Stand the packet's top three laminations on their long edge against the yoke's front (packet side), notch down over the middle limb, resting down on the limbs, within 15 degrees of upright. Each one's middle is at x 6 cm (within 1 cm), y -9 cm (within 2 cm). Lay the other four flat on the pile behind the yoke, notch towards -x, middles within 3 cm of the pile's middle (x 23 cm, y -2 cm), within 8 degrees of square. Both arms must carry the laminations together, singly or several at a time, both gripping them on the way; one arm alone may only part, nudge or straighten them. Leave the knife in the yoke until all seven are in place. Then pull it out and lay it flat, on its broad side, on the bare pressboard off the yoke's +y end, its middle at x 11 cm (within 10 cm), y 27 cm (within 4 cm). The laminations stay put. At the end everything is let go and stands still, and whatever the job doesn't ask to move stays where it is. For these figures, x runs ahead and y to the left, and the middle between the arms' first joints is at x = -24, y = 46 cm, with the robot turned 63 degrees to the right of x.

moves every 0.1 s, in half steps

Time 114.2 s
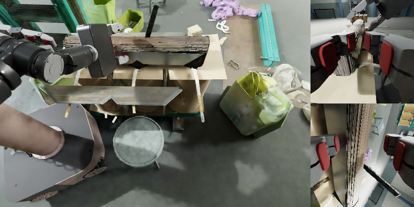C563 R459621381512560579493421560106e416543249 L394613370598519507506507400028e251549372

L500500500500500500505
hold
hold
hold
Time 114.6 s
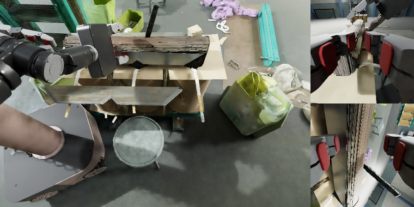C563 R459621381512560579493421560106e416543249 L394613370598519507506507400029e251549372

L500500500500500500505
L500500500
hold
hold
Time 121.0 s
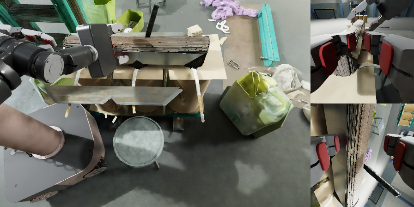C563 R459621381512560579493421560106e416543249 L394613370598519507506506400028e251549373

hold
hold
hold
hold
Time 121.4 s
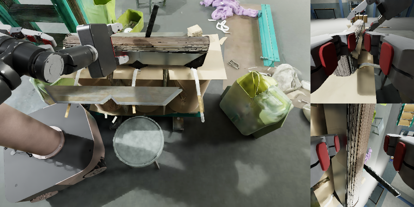C563 R459621381512560579493421560106e416543249 L394613370598519507506506400029e251549373

L500500500500500500506
hold
hold
hold
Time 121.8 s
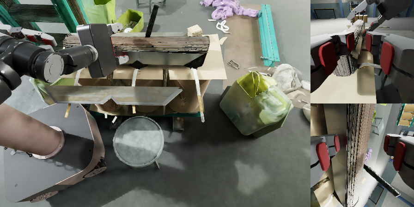C563 R459621381512560579493421560106e416543249 L394613370598519507506506400031e251549373

hold
hold
hold
hold
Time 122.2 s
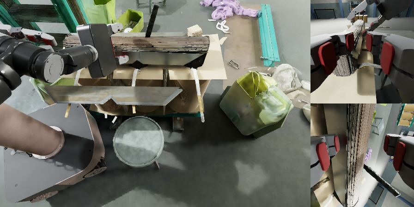C563 R459621381512560579493421560106e416543249 L394613370598519507506506400032e251549373

hold
hold
hold
L500500500500500500505
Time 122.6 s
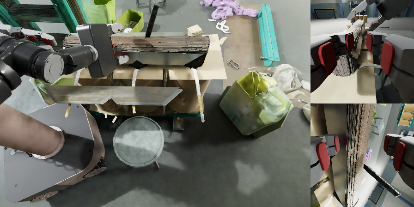C563 R459621381512560579493421560106e416543249 L394613370598519507506506400033e251549373

hold
hold
L500500500500500500505
hold
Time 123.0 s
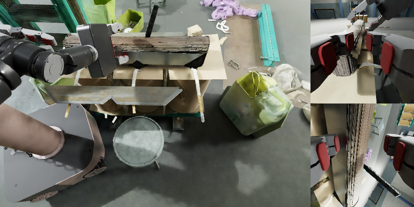C563 R459621381512560579493421560106e416543249 L394613370598519507506506400032e251549373

hold
hold
L500500500500500500506
hold
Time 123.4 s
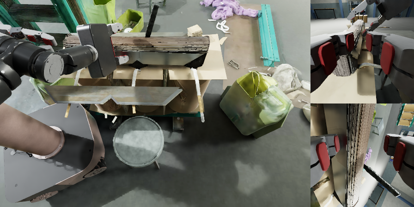C563 R459621381512560579493421560106e416543249 L394613370598519507506506400029e251549373

hold
hold
hold
hold
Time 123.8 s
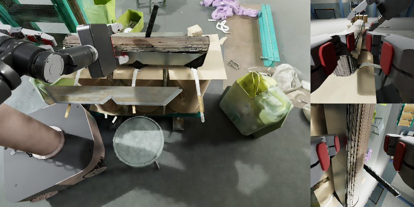C563 R459621381512560579493421560106e416543248 L394613370598519507506506400028e251549373

hold
L500500500500500500505
R497498483503500499460 L483508490484500506526
R493494468503500499460 L466518482468500512525
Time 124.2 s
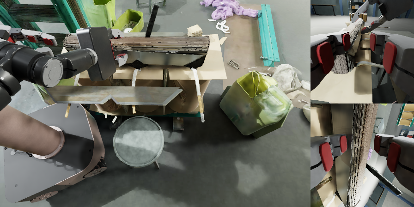C563 R458621378512559580493420560065e415546244 L392614369597522505506498400054e249548373

R480498440502502501489 L446528475452498517507
R471492420504502502492 L430538465438498524500
R448510385505502504500 L424542460433498526500
R430514366508502506500 L425542463433498526500
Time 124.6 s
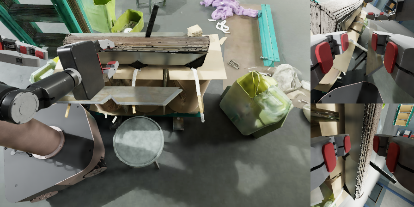C563 R451619363512556582494418557057e409557226 L379621362593536495511459409057e240541377

R415524347509504509500e396546345 L431548463431500525500
R409524345511504510500e386520343 L440550467431500525500
R411530356513506510500 L458556472435500525500e520524613
R414534367513504510500 L472562476438500524500e552538635
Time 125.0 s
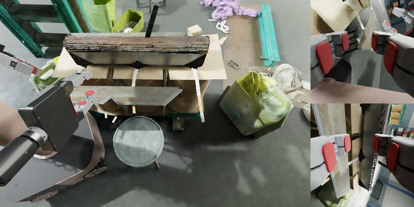C563 R431624329511548587502412548057e389560191 L366634354584546471526419448057e241543400

R426550408511504510500 L489560477444500520500
R438562444511504510500e524468449 L498558475450502516500
R449566481511502510500 L524540467468502512500
R462570502508500506500 L548522463483502508500e547534489
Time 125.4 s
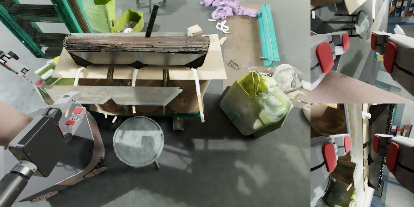C563 R420635319511540591509409539057e392555182 L368644348579544457536410475056e258552418

R484558530505502504500 L567510461490500502500
R493550548e524524567 L574506460
R502532547e516520560 L564500468e516524443
R504522539 L550498479e511518452
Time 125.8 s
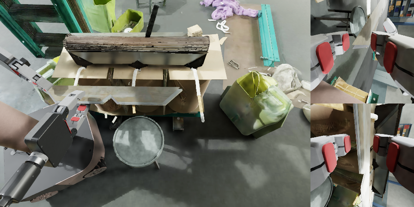C563 R418644327511540591511408539057e397559192 L380645340579543455536410478054e263558410

R503510521 L523500489
R501500507 L505500498
hold
hold
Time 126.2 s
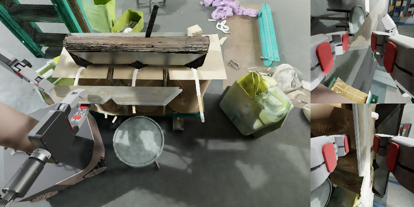C563 R419646330511539591511408538057e397560195 L383645338579543455536409478054e264559407

hold
hold
hold
hold
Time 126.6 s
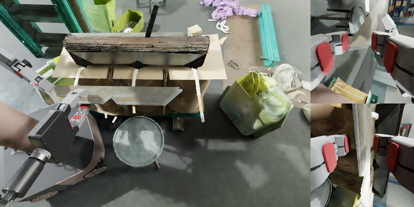C563 R419646330511539591511408538057e397560195 L383645338579543455536410478056e264559407

hold
hold
hold
hold
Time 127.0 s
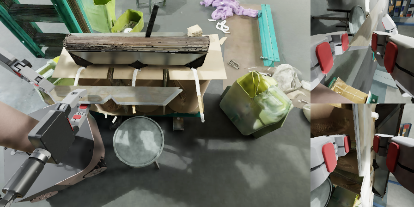C563 R419646330511539591511408538057e397560195 L383645339579543455536410478057e264559407

hold
R500500504502500501460 L505500498500500500460
R502498510502500501460 L511500496500500500460
R502496514501500498488 L511500494500500500489
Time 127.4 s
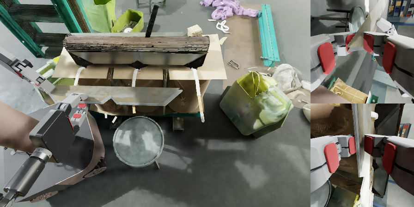C563 R419646331511539591511408538013e397560196 L384645338579543455536410478012e265560406

R500498513500500500495e480508506 L511500494
R500498509e480508504 L509500495
L505500498
hold
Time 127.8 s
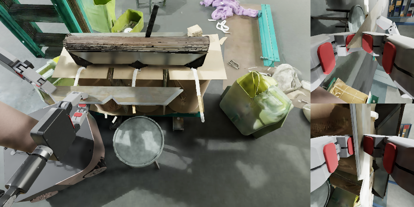C563 R419646332511539591510408538011e395561197 L385646337579543455536410477011e265560405

hold
R501492503 L502494501
R501488503 L502490501
R504474502e476502484 L501480503
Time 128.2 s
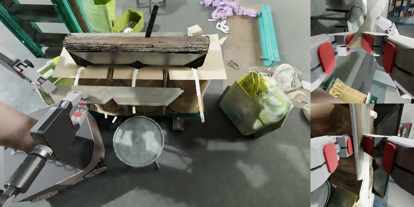C563 R420645332511540591512408538011e395561197 L386645337579543455537410478011e265560404

R503462504e471500477 L503470504
R505456503 L505466504
R503454504 L504466506
R504462502 L505470504
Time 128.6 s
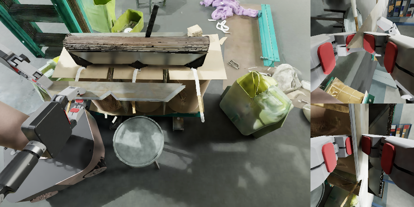C563 R420635333511540591510408539011e389561192 L387637338579543455537409478011e258558398

R503468504 L503478504
R499484502 L501490503
R500494500
hold
